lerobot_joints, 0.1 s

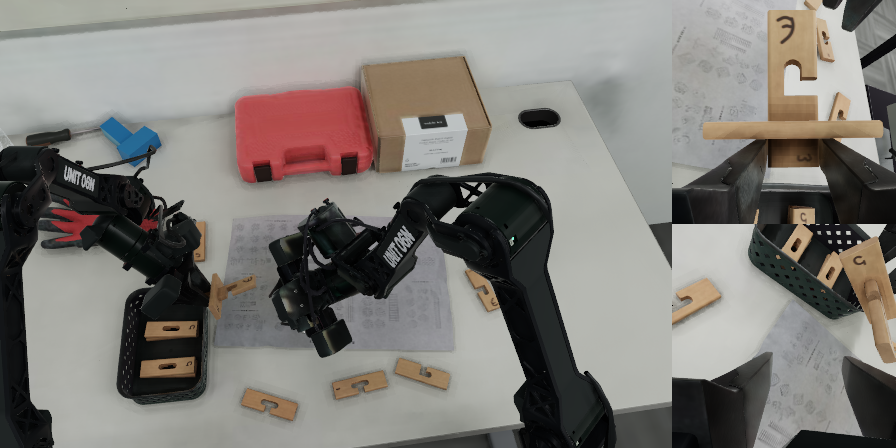R joints 38 124 48 21 -27 -73, 265 22 139, 9 68 -73, 83 35 44, 43. L joints -7 139 75 -45 43 78, 304 146 127, -31 -67 -68, -89 -4 45, 28. Camera -136 -28 949, 56 -5 -83, -9 -100 0
{"right_j1.pos": 37.8, "right_j2.pos": 123.9, "right_j3.pos": 48.2, "right_j4.pos": 21.3, "right_j5.pos": -27.3, "right_j6.pos": -72.9, "right_grip.pos": 53, "left_j1.pos": -7.5, "left_j2.pos": 139.3, "left_j3.pos": 75.0, "left_j4.pos": -45.3, "left_j5.pos": 43.4, "left_j6.pos": 78.0, "left_grip.pos": 35}

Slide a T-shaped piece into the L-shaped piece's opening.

{"right_j1.pos": 40.6, "right_j2.pos": 124.6, "right_j3.pos": 49.5, "right_j4.pos": 16.1, "right_j5.pos": -24.1, "right_j6.pos": -63.9, "right_grip.pos": 54, "left_j1.pos": -8.8, "left_j2.pos": 136.0, "left_j3.pos": 68.6, "left_j4.pos": -36.0, "left_j5.pos": 43.3, "left_j6.pos": 63.4, "left_grip.pos": 0}
